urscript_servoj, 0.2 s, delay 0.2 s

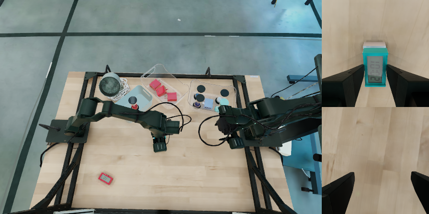R joints 10 56 53 -62 0 -1, -33 -243 172, -7 41 -91, 99 16 -1, 65. L joints -2 125 96 -56 -1 -12, -23 31 36, 2 -8 -100, 99 16 0, 33. Camera -262 24 935, 41 0 -91, 2 -100 1
servoj([0.1786, 0.9829, 0.9185, -1.0738, -0.0072, -0.0091]) # right
rq_move(47) # right
servoj([-0.0406, 2.1825, 1.6684, -0.9778, -0.0236, -0.2161]) # left
rq_move(150) # left

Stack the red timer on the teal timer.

rq_move(46) # right
servoj([-0.0407, 2.1807, 1.6650, -0.9771, -0.0235, -0.2163]) # left
rq_move(44) # left
